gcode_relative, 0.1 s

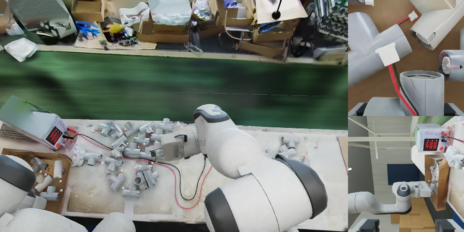R 339 110 237, -24 97 -1, -1 -1 -100, 51. L 156 635 41, -1 0 -100, 0 -100 0, 55. Camera 57 17 1114, 44 2 -90, 3 -100 -1

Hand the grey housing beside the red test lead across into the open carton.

T1 G91 G1 X0.0 Y0.0 Z0.0 A0.0 B0.0 C0.0 S51.2
T2 G91 G1 X0.0 Y-0.6 Z-4.0 A0.0 B0.0 C0.0 S49.9
